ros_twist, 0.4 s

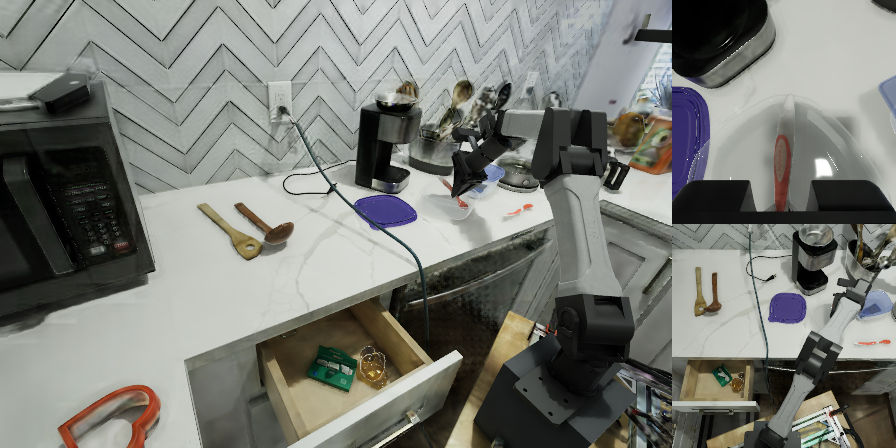R 486 -246 54, 55 12 -83, -10 -97 -21, 9. Camera -73 503 474, 72 -44 -53, -49 -87 5

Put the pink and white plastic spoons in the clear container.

twist: {linear: {x: -0.001, y: 0.001, z: -0.002}, angular: {x: 0.00, y: 0.01, z: 0.00}}
gripper: {position: 0.000}
